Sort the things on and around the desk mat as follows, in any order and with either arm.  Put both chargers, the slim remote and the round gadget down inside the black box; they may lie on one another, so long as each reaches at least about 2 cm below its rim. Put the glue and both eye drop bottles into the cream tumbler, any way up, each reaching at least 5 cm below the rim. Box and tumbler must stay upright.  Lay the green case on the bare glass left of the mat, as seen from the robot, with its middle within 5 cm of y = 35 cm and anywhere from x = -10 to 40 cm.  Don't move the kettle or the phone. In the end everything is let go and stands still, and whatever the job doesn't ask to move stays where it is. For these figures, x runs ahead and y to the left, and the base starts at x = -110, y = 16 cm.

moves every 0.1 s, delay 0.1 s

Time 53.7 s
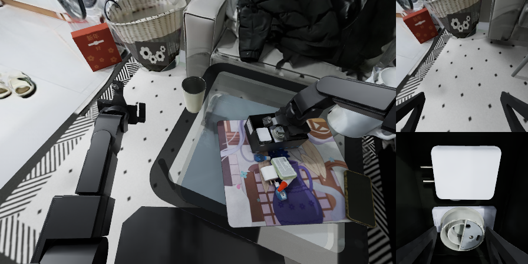C560 R579641327500600500486500599063e616546283 L438629352492554584599515500100e432606234

hold
R501488500
R501477500
R499464501
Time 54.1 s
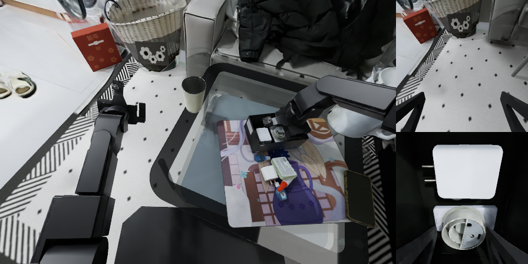C560 R578639327500600499486501599063e617544283 L438629352492554584599515500100e432606234

R503456503
R505454497
R500456489
R492470477501498500500
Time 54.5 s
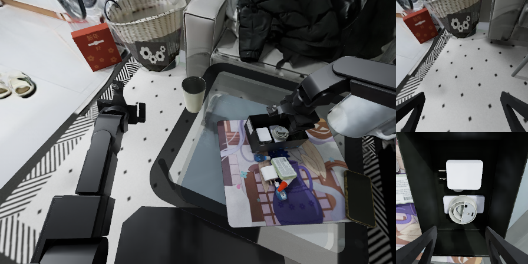C560 R577623326500600499486501599063e621538281 L438629352492554584599515500100e432606234

R488482469501497500500
R487492463499497501500
R488499460498497501500
R488506456497497500500
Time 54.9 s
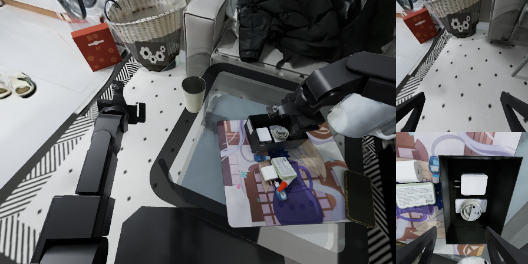C560 R571616318499600503484497599063e625536277 L438629352492554584599515500100e432606234

R487508453496497500500e509512485
R493507465496498500500e506510489
R493507467497499501506
R492503470500500500506
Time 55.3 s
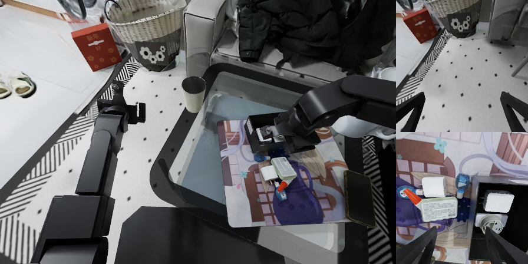C560 R565619306500600501482499598064e627540274 L438629352492554584599515500100e432606234

R488505461
R490516462498497500500
R496521471498497500500
R498521477
